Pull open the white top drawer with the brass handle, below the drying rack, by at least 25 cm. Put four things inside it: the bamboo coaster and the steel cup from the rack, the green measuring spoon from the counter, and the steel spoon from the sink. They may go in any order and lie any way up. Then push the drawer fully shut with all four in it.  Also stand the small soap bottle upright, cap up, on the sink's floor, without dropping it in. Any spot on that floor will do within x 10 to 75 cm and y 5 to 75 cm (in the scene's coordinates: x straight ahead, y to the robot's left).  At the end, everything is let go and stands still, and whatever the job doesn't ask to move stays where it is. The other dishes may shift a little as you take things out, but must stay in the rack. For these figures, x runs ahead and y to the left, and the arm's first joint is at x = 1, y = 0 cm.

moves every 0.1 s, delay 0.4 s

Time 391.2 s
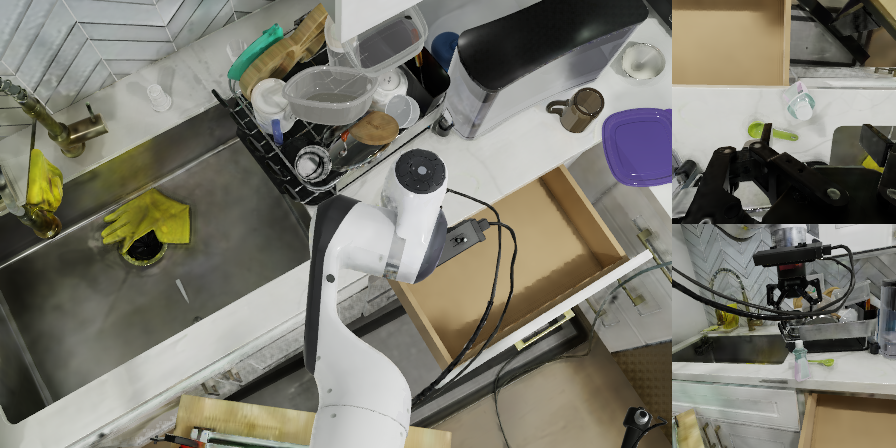C576 R527819326500600499414500450087e496735212

hold
hold
R500511500501499500462
R500522500501499500462
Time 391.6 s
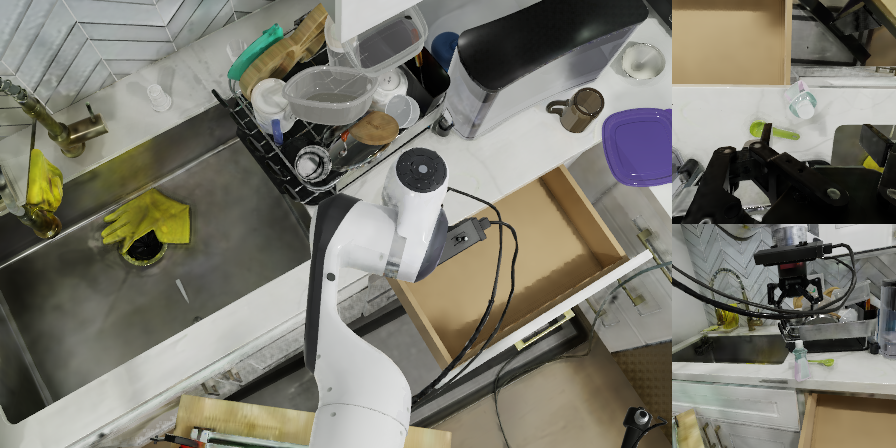C576 R528818327501600500413500450087e496735213

R500532499500499501465
R499539497500499501474
R499537496500499501484
R499533496500499501492
R499527495
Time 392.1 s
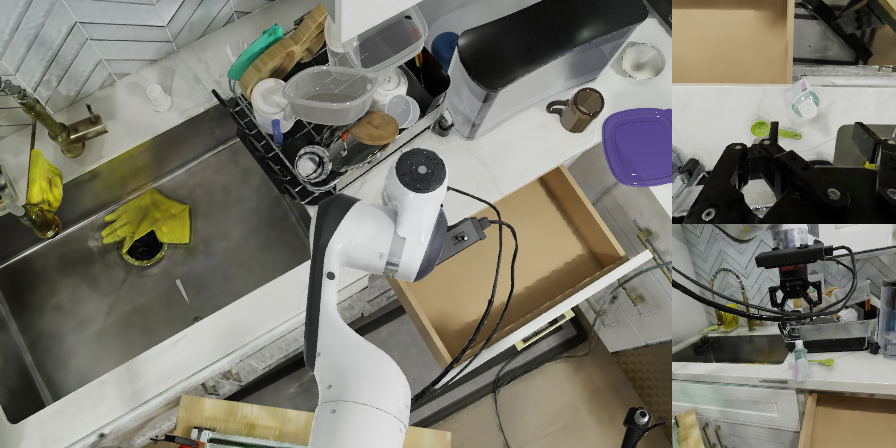C576 R528822328501600500413501450066e496735214

R499522496
R499515496
R499510496
R499506496
